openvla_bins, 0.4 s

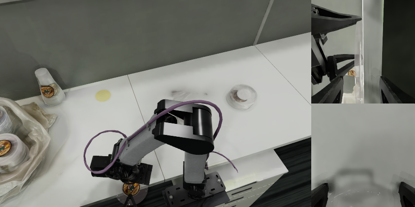R -75 255 874, 9 34 93, 98 15 -15, 80. L -86 337 823, -5 -77 63, 0 63 77, 40. Camera 855, 0 -63 -78

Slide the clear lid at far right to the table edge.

128 128 128 128 128 128 227 128 128 128 128 128 128 0
